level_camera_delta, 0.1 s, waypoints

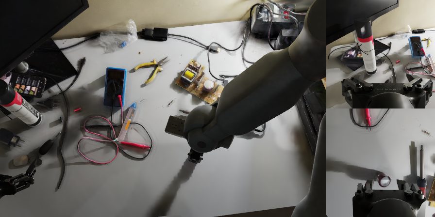R 103 952 219, 4 99 10, 33 -10 94, 57. L -377 826 171, 10 59 80, 99 4 -15, 102. Camera 999, 0 94 34, 100 0 0

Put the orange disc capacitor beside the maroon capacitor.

R509489507501499501501
